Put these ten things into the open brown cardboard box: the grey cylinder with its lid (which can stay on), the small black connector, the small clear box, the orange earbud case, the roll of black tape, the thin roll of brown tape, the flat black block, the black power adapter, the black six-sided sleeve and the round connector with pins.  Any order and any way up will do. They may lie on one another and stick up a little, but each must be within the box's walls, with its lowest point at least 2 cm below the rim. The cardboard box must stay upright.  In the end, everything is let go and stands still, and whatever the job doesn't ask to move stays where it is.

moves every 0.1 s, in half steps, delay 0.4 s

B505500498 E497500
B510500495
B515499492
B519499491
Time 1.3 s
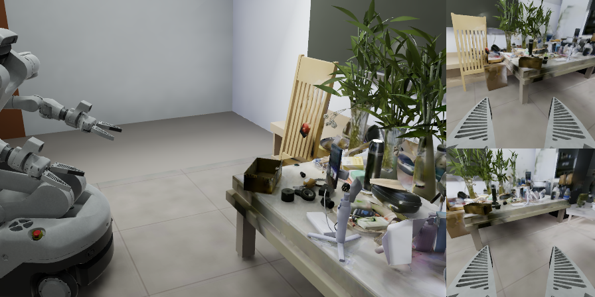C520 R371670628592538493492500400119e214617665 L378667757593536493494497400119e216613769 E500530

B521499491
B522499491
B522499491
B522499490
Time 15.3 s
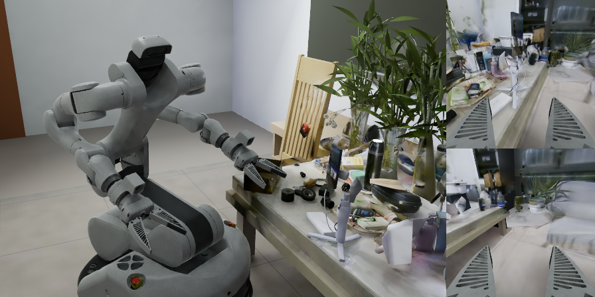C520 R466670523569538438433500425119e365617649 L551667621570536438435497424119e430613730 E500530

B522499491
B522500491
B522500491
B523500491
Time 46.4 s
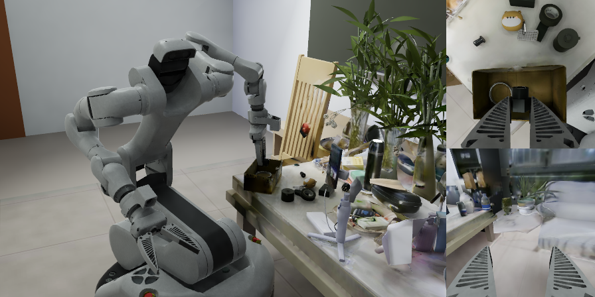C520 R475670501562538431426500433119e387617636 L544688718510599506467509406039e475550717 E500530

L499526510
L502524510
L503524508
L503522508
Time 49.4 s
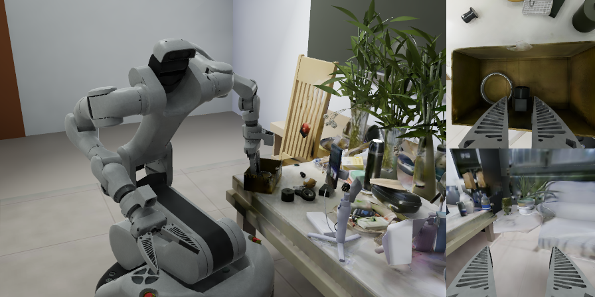C520 R475670501562538431426500433119e387617636 L540703723510599507468510406049e474558720 E500530

L559440513496482504500
L570468516496482504500
L570490513497484503500
L557500506497488503500e573492513
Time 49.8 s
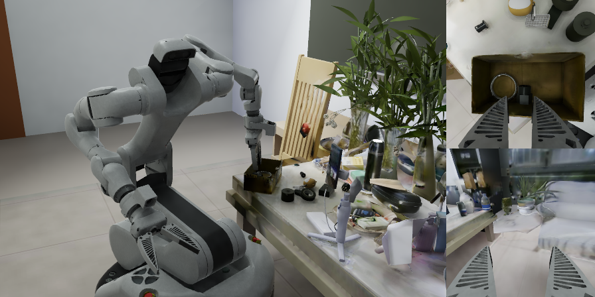C520 R475670501562538431426500433119e387617636 L545688724509599507473509404049e477552718 E500530

L560502506496488502500e578488507
L567502513497484503500
L550502508497490503500
L547502505497490503500
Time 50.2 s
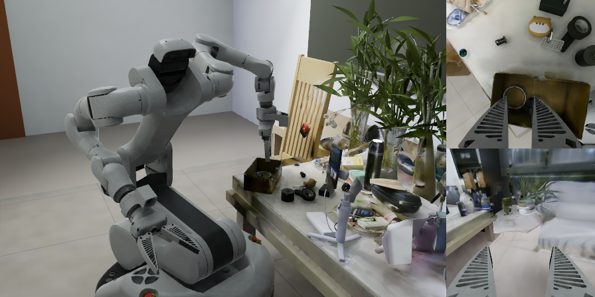C520 R475670501562538431426500433119e387617636 L556685727507600506483507402049e488551721 E500530

L554504506496486504500
L564506510496484504500
L561506508496484504500
L557508506496486504500
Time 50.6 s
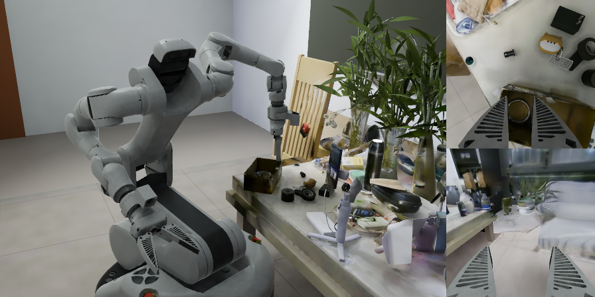C520 R475670501562538431426500433119e387617636 L567685730505600505491505401049e502551721 E500530

L554508506497488503500
L550510502496488502500
L547512502496490502500
L541514500494490503500
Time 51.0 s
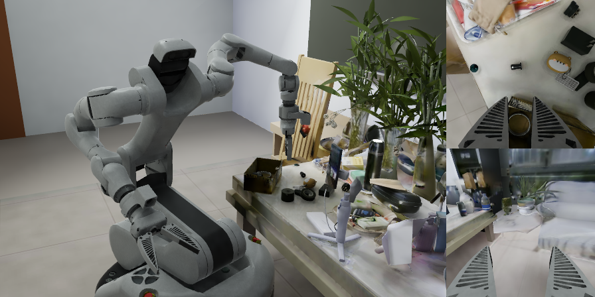C520 R475670501562538431426500433119e387617636 L580686734503600504503504400049e515553721 E500530

L535516497496492504500
L523512496
L517512494499496501500e520522496
L513514498e515522498
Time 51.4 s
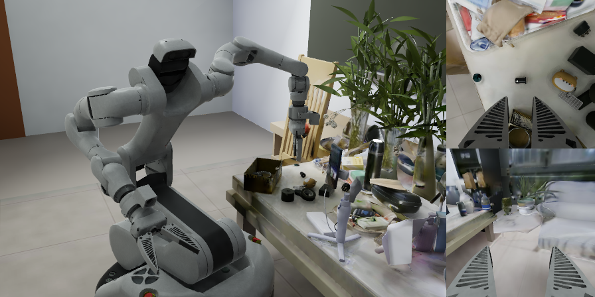C520 R475670501562538431426500433119e387617636 L590688736502600502511502401049e526556718 E500530

L517514494497496500500
L514510494
L507510495
L503512494497498503500
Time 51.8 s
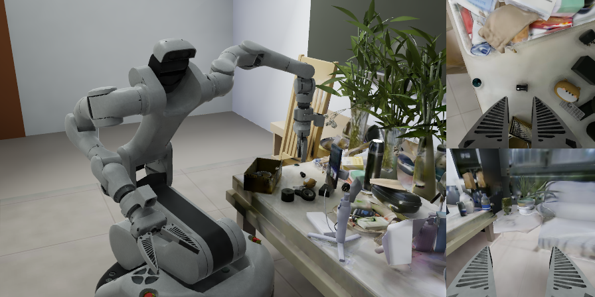C520 R475670501562538431426500433119e387617636 L594690737501600503514502401049e532559717 E500530

L503512494
L501514493
L501514493499498501500
L505508494
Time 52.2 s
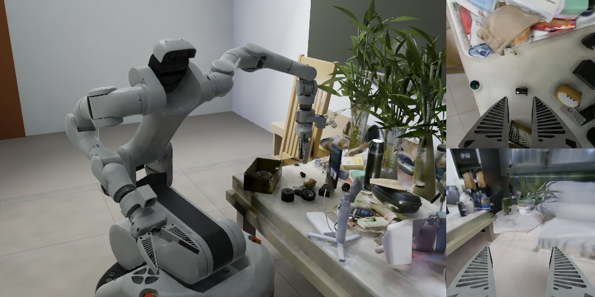C520 R475670501562538431426500433119e387617636 L595692737500600502516501401049e534561716 E500530

L505502491
L505500488
L505500488
L504500490
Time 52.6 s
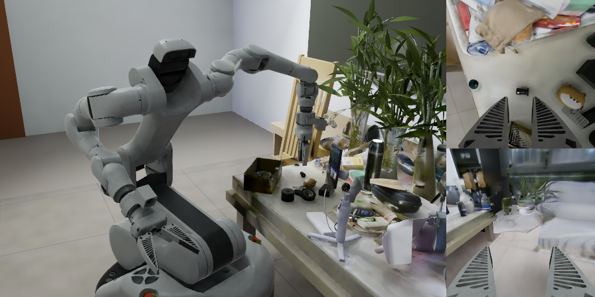C520 R475670501562538431426500433119e387617636 L595695737499600502517502401049e536562715 E500530

L504500490
L504500493
L503500494
L501500496
hold
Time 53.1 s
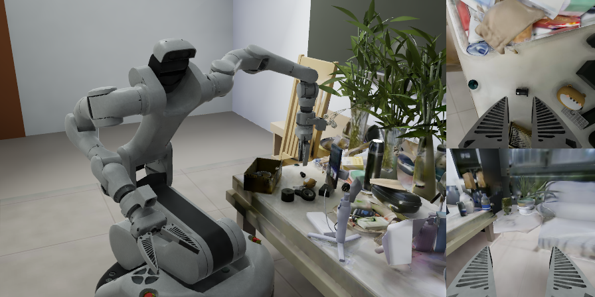C520 R475670501562538431426500433119e387617636 L595695737499600502517502401049e536563715 E500530

hold
hold
L506518500499502499500
L511534502500504497500
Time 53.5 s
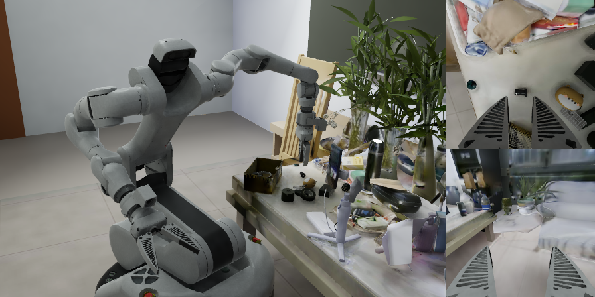C520 R475670501562538431426500433119e387617636 L595695736499600501517501401049e537563715 E500530

L509540508503506497500
L504536504501506499500
L502522504
L503518503
L500520506
L500520506
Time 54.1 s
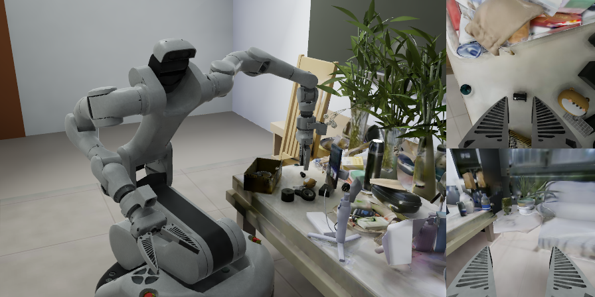C520 R475670501562538431426500433119e387617636 L596702736500600500514500401049e538566715 E500530

L500512506
L499510504
L497512506
L497512503501502501500
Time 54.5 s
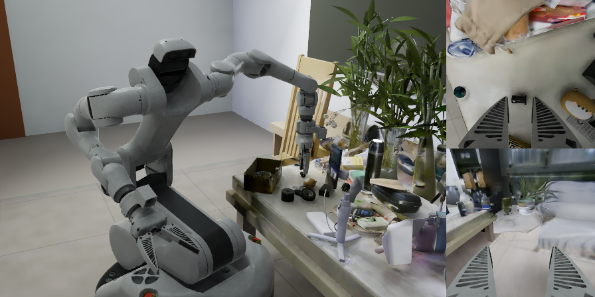C520 R475670501562538431426500433119e387617636 L596705736500600500514500401049e539568714 E500530

L497512503
L496512504
L499508507
L500504506
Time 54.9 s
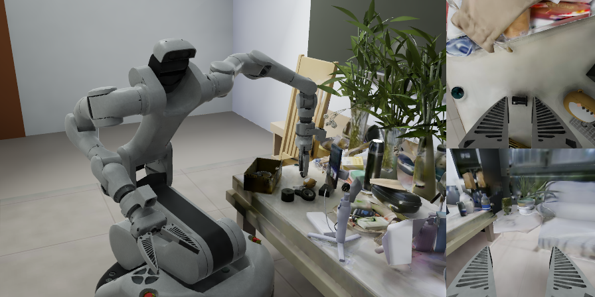C520 R475670501562538431426500433119e387617636 L596707735500600500513500401049e540569714 E500530

L500502506
L499502507
L499502507
L499502507
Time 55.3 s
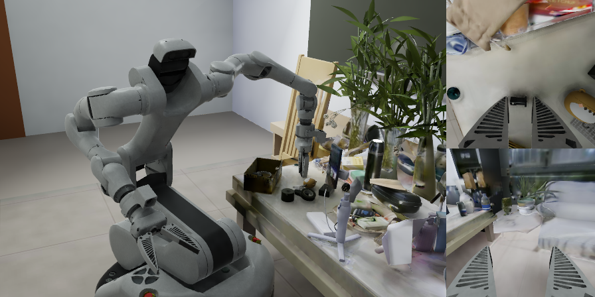C520 R475670501562538431426500433119e387617636 L595709735500600500513500401049e540569714 E500530

L500500506
hold
hold
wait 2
L500500500499500501495
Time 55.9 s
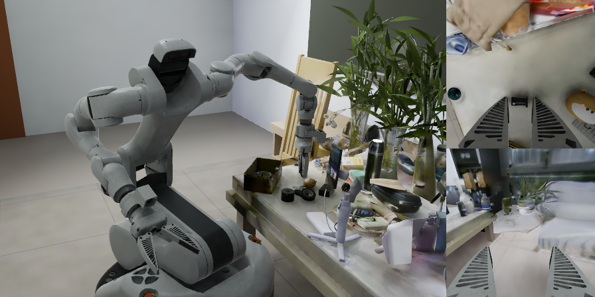C520 R475670501562538431426500433119e387617636 L595709736500600501513501401049e541570714 E500530

L500500500499500501495
L494500500499498501492
L493500502501498501492
L497500500500500500492
L500500494497500500492
L500500500500500500492
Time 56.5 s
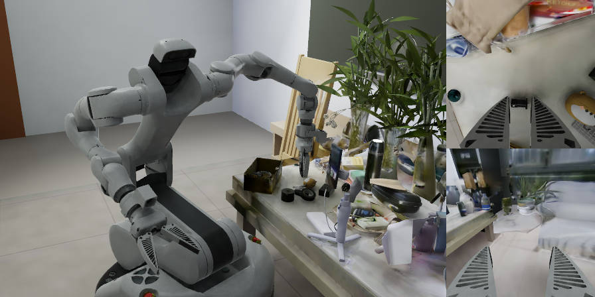C520 R475670501562538431426500433119e387617636 L596709736500600500513500401041e541570713 E500530

L499500504501500501492
L500500500500500500495
L500500497500500500495
L496480499499500501506
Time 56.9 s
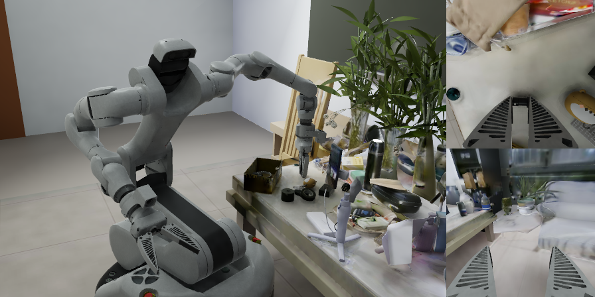C520 R475670501562538431426500433119e387617636 L595709736500600500513500401032e541570713 E500530

L490460496
L492446503
L499442510503500500500
L499464507
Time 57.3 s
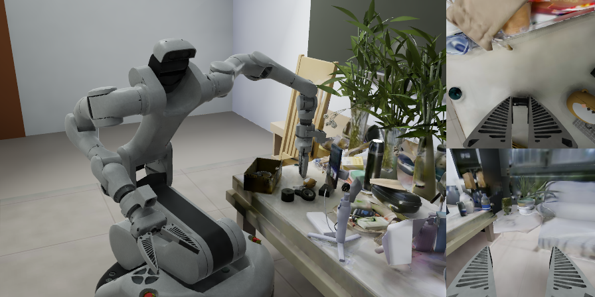C520 R475670501562538431426500433119e387617636 L596708735500600500513500401031e540569714 E500530

L495490506
L496500499
hold
hold
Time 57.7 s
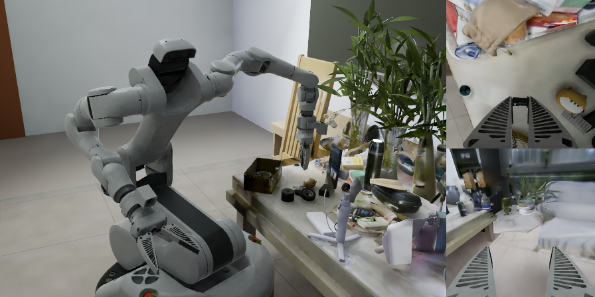C520 R475670501562538431426500433119e387617636 L596698736500600501513501401031e538565715 E500530

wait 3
L477466495499510501500
L456432492499520504500
L432438500500524503500
L425458501503526500500
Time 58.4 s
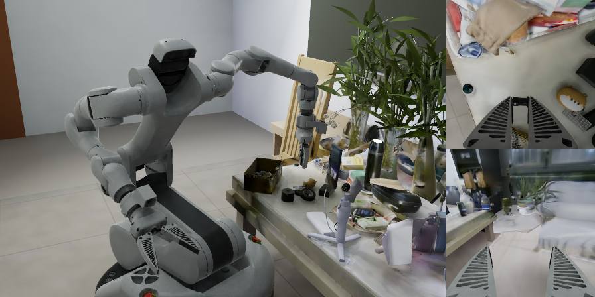C520 R475670501562538431426500433119e387617636 L596698736500600500513501401031e535562715 E500530

L451476503501518499500
L455486499500518497500
L443490496503522497500
L455492496501516499500
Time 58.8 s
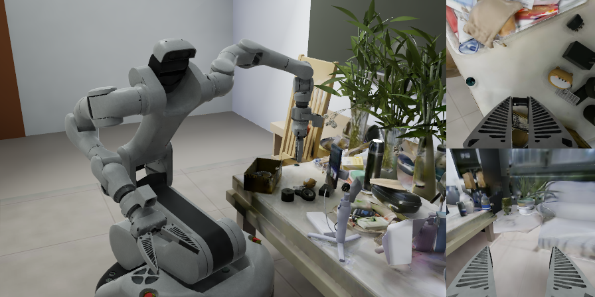C520 R475670501562538431426500433119e387617636 L584687733498600500497500400031e526556718 E500530

L455494499500516497500
L442496498501520499500
L442498495501520499500e429492506
L455498496500518497500e435500505
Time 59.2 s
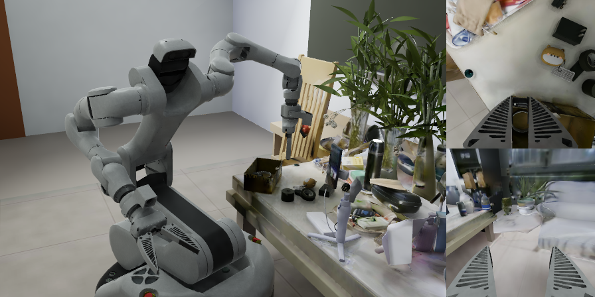C520 R475670501562538431426500433119e387617636 L575685732498600500484500401031e514551720 E500530

L474510492498512496500
L491522495500506497500
L501526499
L504526501
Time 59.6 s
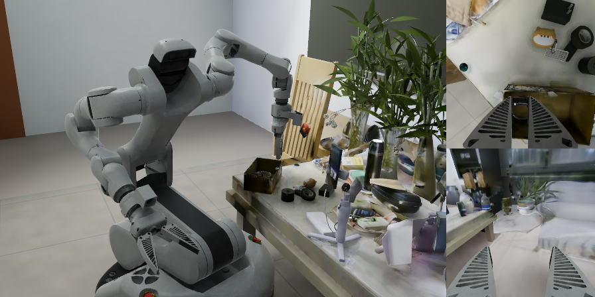C520 R475670501562538431426500433119e387617636 L563684731499600501471500404032e505548721 E500530

L506528500e493528510
L508528500e495530512
L508528500
L507528501
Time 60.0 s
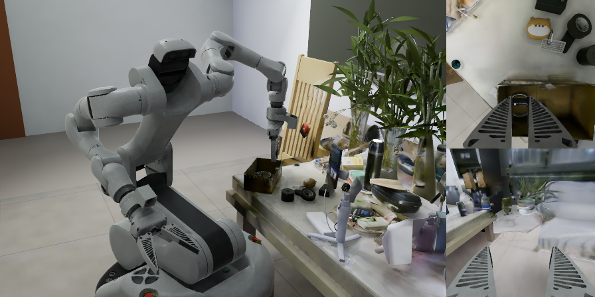C520 R475670501562538431426500433119e387617636 L561689730499600500469500405032e501551722 E500530

L510530501
L513530501
L516528501
L517528499
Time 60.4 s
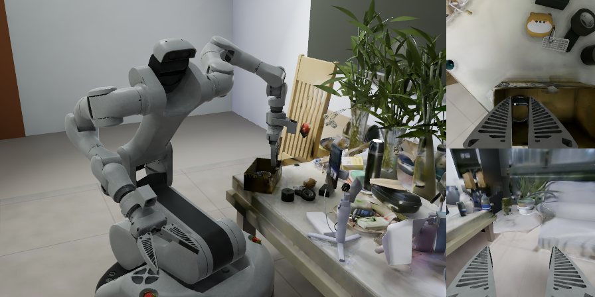C520 R475670501562538431426500433119e387617636 L560694730499600500469500405032e501556724 E500530

L514518499
L513516501
L511518502
L513518501
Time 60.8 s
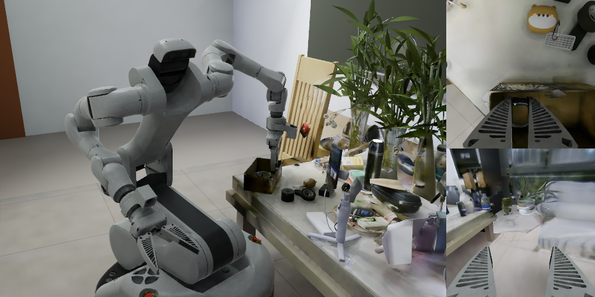C520 R475670501562538431426500433119e387617636 L561700730499600500469500405032e503559725 E500530

L511510500
L510510501e508496500
L507512501e510496498
L503512500
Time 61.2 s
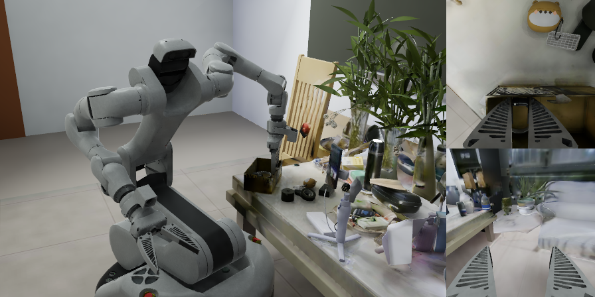C520 R475670501562538431426500433119e387617636 L562703729499600500469500405032e504561725 E500530

L501512499
L504512498
L508506497
L508502497
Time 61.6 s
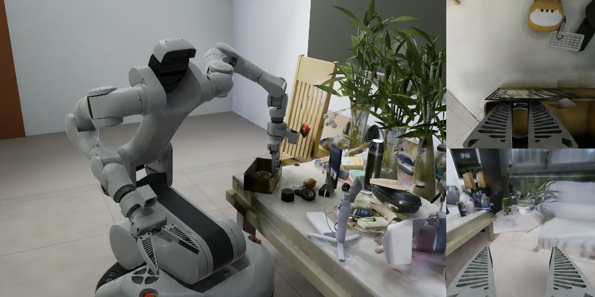C520 R475670501562538431426500433119e387617636 L562705730500600501469501405032e506562725 E500530

L507502498
L507502498
L507500498
L506500500
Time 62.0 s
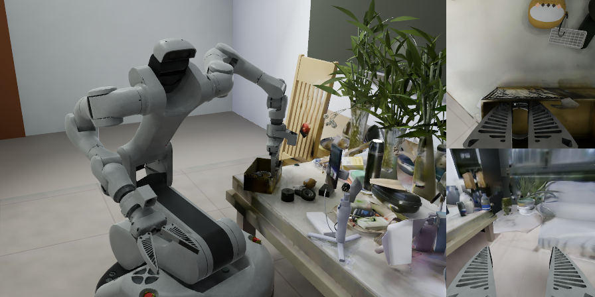C520 R475670501562538431426500433119e387617636 L562707730499600501469501405032e506562725 E500530

hold
hold
hold
hold
L500498500500502500514
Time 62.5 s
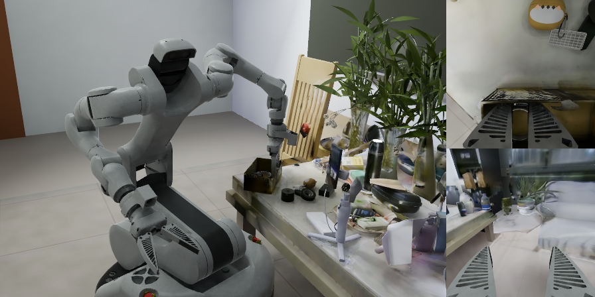C520 R475670501562538431426500433119e387617636 L562707730500600501469500405032e506562725 E500530

L500496500500502500511
L493478502500500503507
L486460501500500506500
L479436502
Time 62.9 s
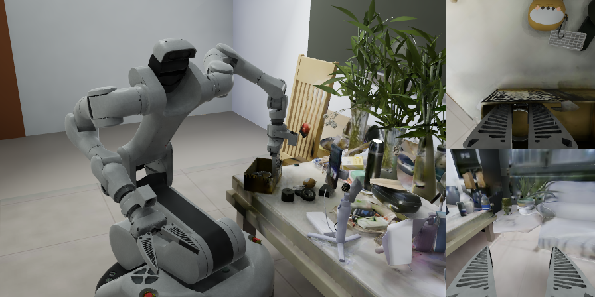C520 R475670501562538431426500433119e387617636 L563707729500600500468500405035e506562725 E500530

L480420501
L488422481500506503500
L497430459501514501500
L500460438500522500500
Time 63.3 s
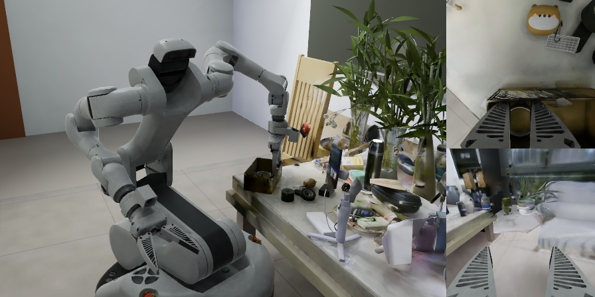C520 R475670501562538431426500433119e387617636 L563699729499600500467500405041e505557724 E500530

L502488431499526501500
L502498445499520501500e506506503
L505500445501524501500e509508503
L503500435501530501500
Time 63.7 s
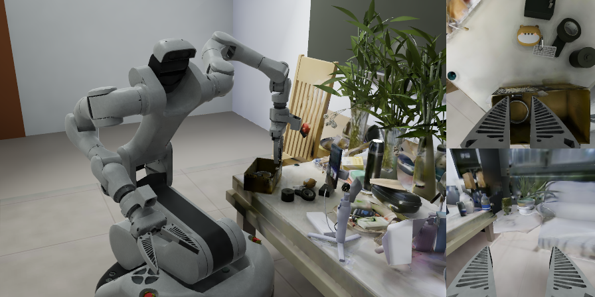C520 R475670501562538431426500433119e387617636 L564686722500600501459501409041e503550721 E500530

L502502453500522500500
L500502456500520500500
L505500445500526500500
L506500435501532501500
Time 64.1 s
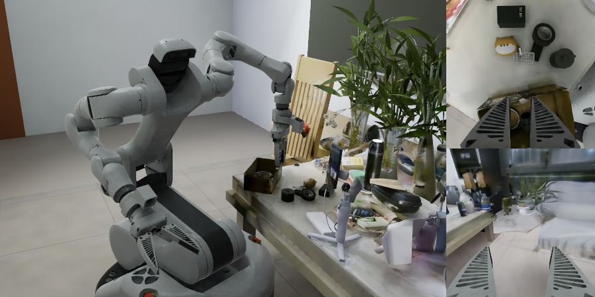C520 R475670501562538431426500433119e387617636 L566685709500600500444500417041e504549721 E500530

L503502438501530501500
L502504442501528501500e527514500
L504504446500526500500e526516502
L504504446499522501500
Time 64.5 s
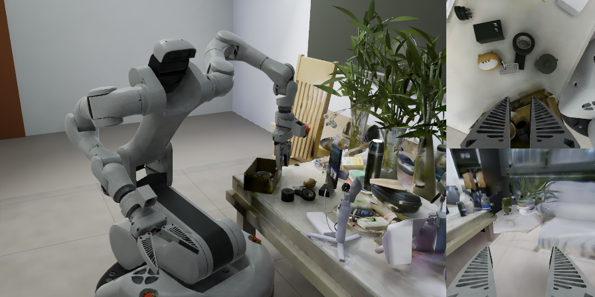C520 R475670501562538431426500433119e387617636 L568685697500600500429500430041e509550720 E500530

L504504449500520500500
L504508455500520500500
L503508462501518501500
L502506474501510501500
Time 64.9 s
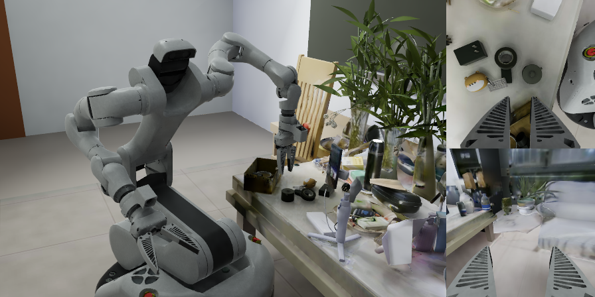C520 R475670501562538431426500433119e387617636 L569686688501600500419500441041e514551720 E500530

L498508482501508501500e516514501
L495508482500508500500
L499508480500508500500
L501506487
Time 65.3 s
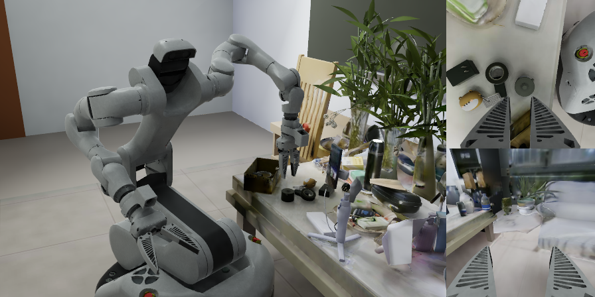C520 R475670501562538431426500433119e387617636 L570687680501600500413501451041e520553719 E500530

L500508494501504501500
L496510499
L494512497501504501500
L497512497
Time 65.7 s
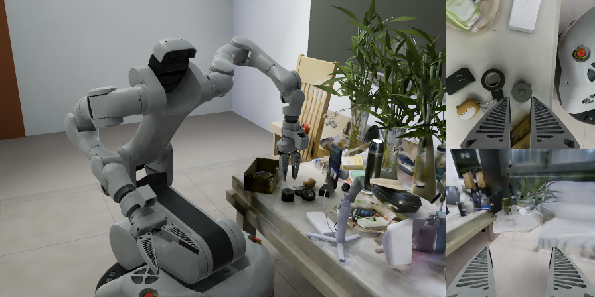C520 R475670501562538431426500433119e387617636 L571689676501600500411501455041e522554719 E500530

L497512497501504501500
L497508500
hold
hold
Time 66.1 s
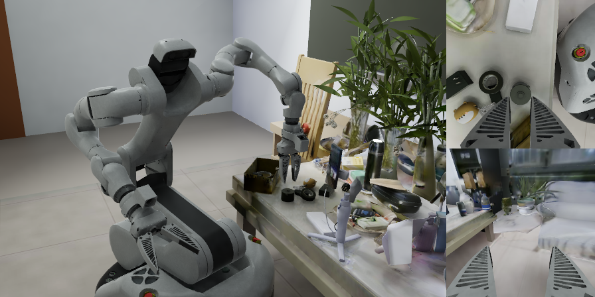C520 R475670501562538431426500433119e387617636 L570691675500600500410500457041e524555719 E500530

hold
hold
hold
hold
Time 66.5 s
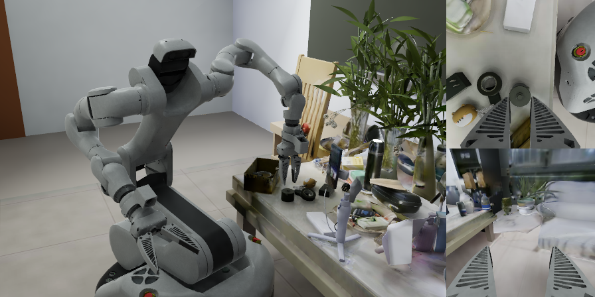C520 R475670501562538431426500433119e387617636 L570692675500600501409500458041e526556718 E500530

hold
L503514500499500499533
L506528500497500497533
L508532500497500497519
L508528497
L506516497
L504514496e504520504
L504516498e504522504
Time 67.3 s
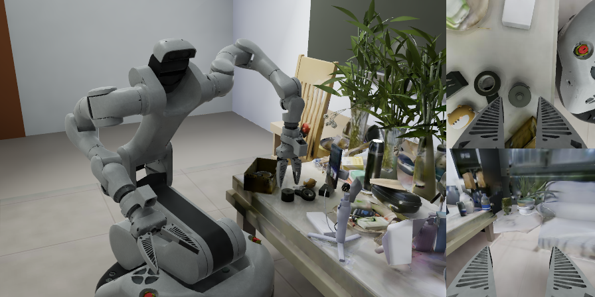C520 R475670501562538431426500433119e387617636 L570696676500600500409500458072e526557718 E500530

L504516498
L504510498
L504506498
L503508500501500499500
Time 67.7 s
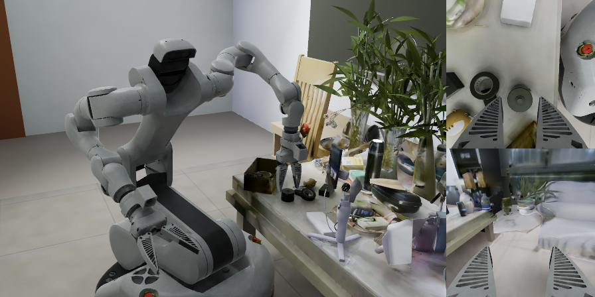C520 R475670501562538431426500433119e387617636 L570700676500600499409500458073e528559719 E500530

L501510501
L497510500501500501500
L497510500
L499506499
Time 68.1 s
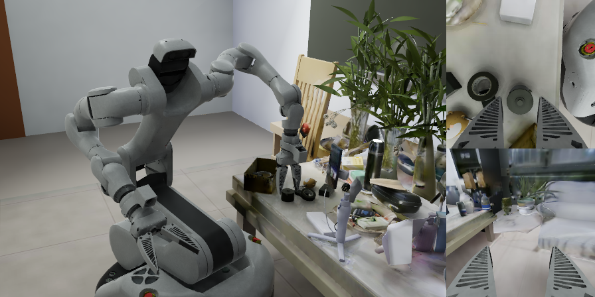C520 R475670501562538431426500433119e387617636 L570702676501600500409501458073e529561719 E500530

hold
hold
hold
hold
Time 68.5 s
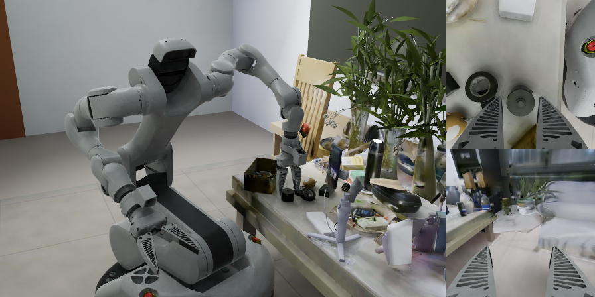C520 R475670501562538431426500433119e387617636 L570704676500600501409501458073e530562719 E500530

hold
hold
hold
hold
L499500501500500500495
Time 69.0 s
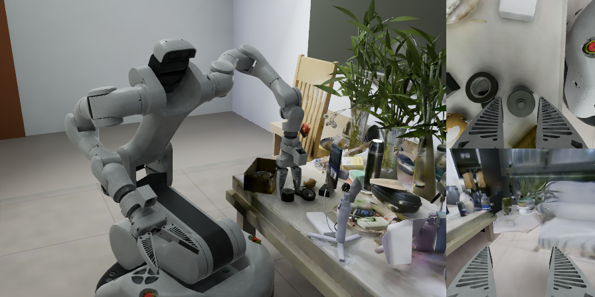C520 R475670501562538431426500433119e387617636 L570704676501600500409501458073e530562719 E500530

L499500501500500500495
L500500500500500500492
L500500500500500500492
L500500500500500500492
L500500500500500500492
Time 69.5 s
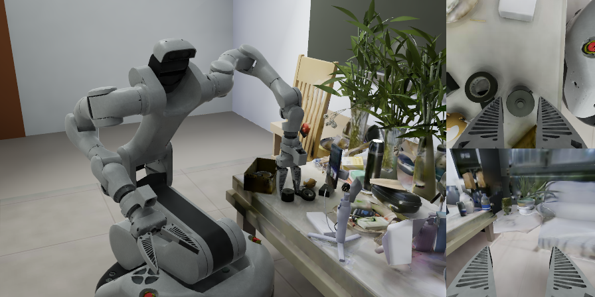C520 R475670501562538431426500433119e387617636 L570704676500600500409500458068e530563719 E500530

L500500500500500500492
L500500500500500500492
L500500500500500500492
L500500500500500500495
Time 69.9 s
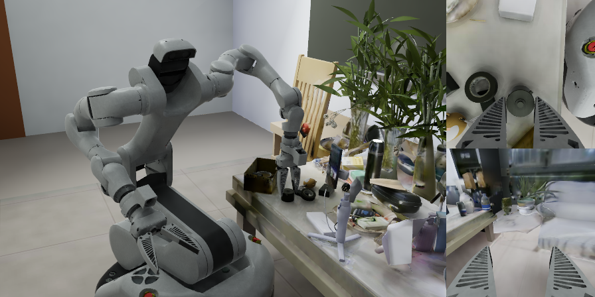C520 R475670501562538431426500433119e387617636 L570704676500600500409500458054e530563719 E500530

L500500500500500500495
L496480504501500501506
L492460509
L493446505
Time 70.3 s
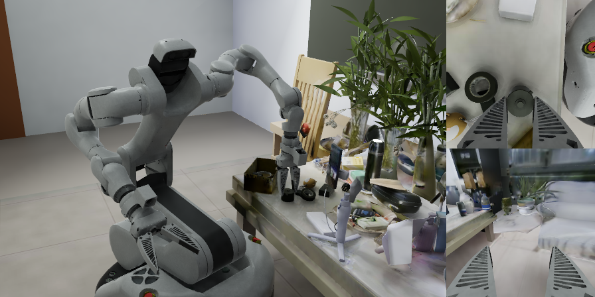C520 R475670501562538431426500433119e387617636 L570704676500600500409500458053e529562719 E500530

L500442500
L500466500
L494492503
L494500503
